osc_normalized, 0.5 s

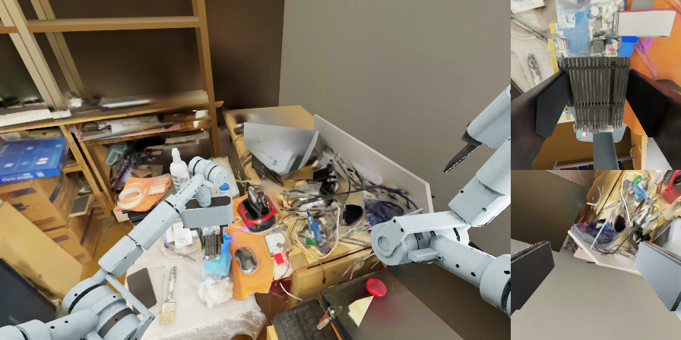R 485 -423 548, 39 -4 -92, 62 75 24, 88. L 643 148 162, 2 -2 -100, 12 -99 2, 58. Base. Camera 117 2 835, 81 0 -59, 0 -100 0

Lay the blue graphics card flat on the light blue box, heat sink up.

[0.000, 0.000, 0.000, 0.000, 0.000, 0.000, -0.99, 0.067, -0.053, -0.110, 0.002, 0.004, 0.011, -0.19, 0.001, 0.000, -0.003]
